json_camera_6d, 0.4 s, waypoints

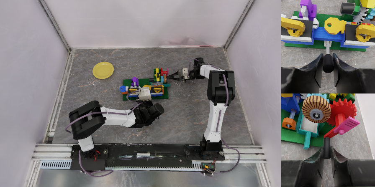R 192 -104 1077, -96 6 26, -6 -100 -1, 15. L 29 37 977, -2 -65 76, 99 -12 -8, 20. Camera 962, -3 -48 -88
{"right": {"position": [0.192, -0.104, 1.077], "rotation": [-0.257, 0.022, -0.966, -0.059, -0.998, -0.007], "gripper": 0.015}, "left": {"position": [0.029, 0.037, 0.977], "rotation": [-0.147, -0.749, -0.646, 0.989, -0.122, -0.083], "gripper": 0.020}}

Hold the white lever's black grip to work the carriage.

{"right": {"position": [0.192, -0.104, 1.077], "rotation": [-0.257, 0.022, -0.966, -0.059, -0.998, -0.006], "gripper": 0.000}, "left": {"position": [0.020, 0.054, 0.992], "rotation": [-0.060, -0.794, -0.605, 0.998, -0.066, -0.013], "gripper": 0.000}}
